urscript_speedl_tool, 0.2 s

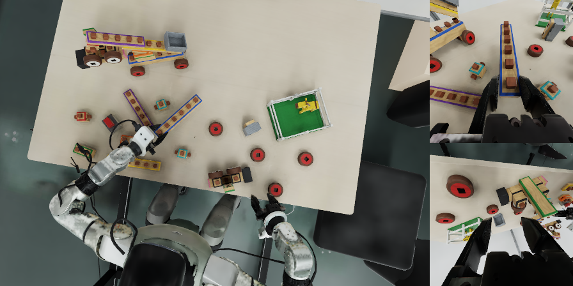R 149 812 -110, -25 80 55, -96 -28 -2, 51. L -172 852 104, 63 51 59, 67 2 -74, 31. Camera 935, 0 100 7, 100 0 0

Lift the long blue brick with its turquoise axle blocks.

speedl(in_tool([0.000, 0.000, 0.000, 0.00, 0.00, 0.00]), a=5) # right
rq_move(93) # right
speedl(in_tool([0.027, 0.070, -0.022, 0.58, -0.01, -0.34]), a=5) # left
rq_move(255) # left
